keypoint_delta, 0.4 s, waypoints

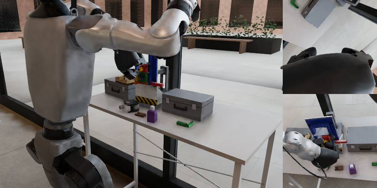R 162 -15 828, 33 80 51, -17 -48 86, 53, tips -27 55 130, -29 117 127, -56 47 56. L -21 182 939, 44 40 80, 6 88 -47, 43, tips 12 52 126, 11 102 132, 44 34 51. Camera 381, 0 30 95, 100 0 0

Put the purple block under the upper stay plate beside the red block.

R500500500501503495499498504t500501500i500500500 L477469506504557414471602468t500501500i500499500
